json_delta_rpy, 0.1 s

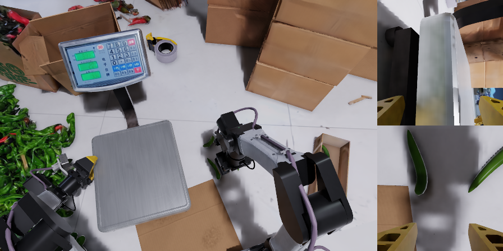R 294 -167 99, -2 1 -100, 11 -99 -2, 47. L 448 295 82, 62 -75 -23, -2 -31 95, 68. Camera 97 23 896, 44 -11 -89, -28 -96 -2

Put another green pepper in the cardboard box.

{"right": {"position": {"x": 0.5, "y": 3.6, "z": -4.7}, "rotation": {"roll": 0.0, "pitch": 0.1, "yaw": 0.5}, "grip": 0.51}}
